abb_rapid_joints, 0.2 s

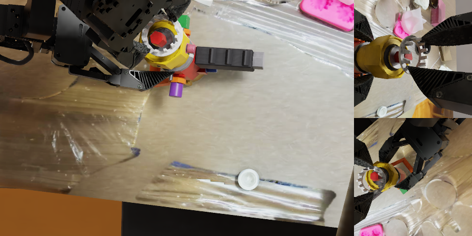R joints -103 -14 120 -102 -150 44 -47, 308 -7 208, -1 -1 -100, 74 -67 0, 45. L joints -64 46 -119 -88 43 -21 -22, 306 2 108, -7 -86 -51, -100 8 -1, 57. Camera 146 -210 901, 8 25 -96, 2 -97 -25
T_ROB_R: MoveAbsJ [-103.1,-13.6,120.3,-101.8,-149.9,44.0,-47.1], vmax, fine, tool0;
T_ROB_R: g_MoveTo 44.7;
T_ROB_L: MoveAbsJ [-64.0,45.7,-118.6,-88.1,42.5,-20.5,-22.1], vmax, fine, tool0;
T_ROB_L: g_MoveTo 56.8;

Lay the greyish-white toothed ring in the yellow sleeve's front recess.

T_ROB_R: MoveAbsJ [-101.2,-12.9,119.1,-100.5,-149.4,44.4,-48.2], vmax, fine, tool0;
T_ROB_R: g_MoveTo 0.0;
T_ROB_L: MoveAbsJ [-64.1,45.7,-118.7,-87.9,42.4,-20.3,-22.0], vmax, fine, tool0;
T_ROB_L: g_MoveTo 15.8;
